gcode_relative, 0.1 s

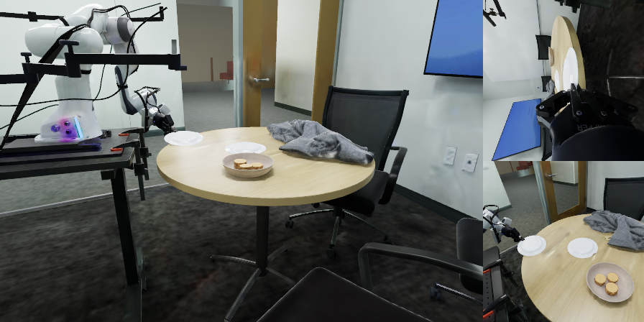R 354 308 27, 48 -84 -25, -12 23 -97, 7. Camera 326 -1248 415, 22 91 -34, 97 -24 0

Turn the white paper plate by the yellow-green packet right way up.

G91 G1 X2.2 Y-11.1 Z16.7 A0.0 B-0.1 C-1.0 S0.0
